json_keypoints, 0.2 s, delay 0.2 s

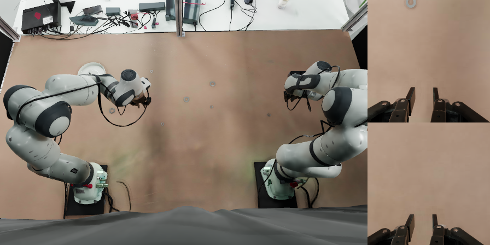R 417 -648 74, -2 2 -100, 0 -100 -2, 31. L 396 247 73, -1 1 -100, 2 -100 -1, 30. Camera -143 -3 1309, 33 0 -95, -2 -100 -1
{"right": {"points": [419.6, -650.6, 193.5, 416.8, -622.7, 74.1, 416.7, -673.6, 73.1]}, "left": {"points": [396.6, 245.1, 192.8, 396.0, 221.4, 72.5, 395.2, 271.8, 73.2]}}

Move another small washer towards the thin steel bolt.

{"right": {"points": [380.7, -598.0, 190.6, 379.1, -572.7, 70.6, 379.6, -623.7, 70.6]}, "left": {"points": [355.8, 196.2, 188.8, 356.0, 172.4, 68.5, 355.3, 222.9, 69.1]}}
